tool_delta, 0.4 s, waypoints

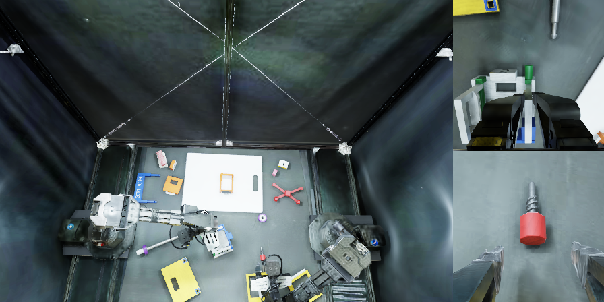R 186 1217 62, -7 70 71, 99 0 11, 44. L -43 1188 181, -6 100 -2, -39 -1 92, 9. Camera 1254, 2 91 42, 100 -3 0

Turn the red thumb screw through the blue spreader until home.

R505502532499502500499 L500500500500500500491
